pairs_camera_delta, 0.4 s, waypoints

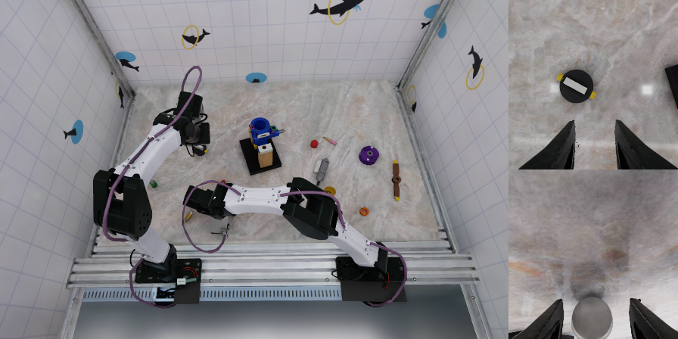R -107 108 1005, -5 -1 100, -100 -6 -5, 46. L -184 -109 979, 3 -2 100, 100 -4 -3, 28. Camera 945, -4 -49 -87

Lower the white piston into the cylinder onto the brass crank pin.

R: position x=+2 y=-9 z=+8 rotation rx=+0.7 ry=+0.1 rz=+1.1 grip=+1 | L: position x=+0 y=+0 z=+0 grip=+1
